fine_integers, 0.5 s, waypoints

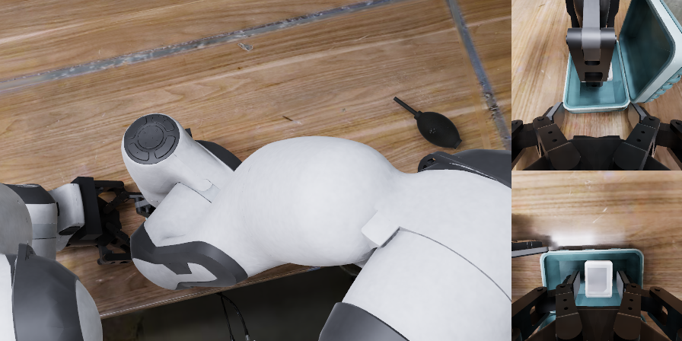R 444 73 29, 0 0 -100, 0 -100 0, 44. L 441 142 20, 0 -74 -67, -100 0 0, 73. Camera 158 14 1020, 31 -8 -95, -24 -97 0
44373,7326,2879,-31413,-49,36,4447,44097,14219,1958,17297,-17300,7641,7323

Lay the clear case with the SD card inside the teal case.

44429,7364,6399,-31497,-45,24,4445,44095,14216,1963,17298,-17297,7639,3302
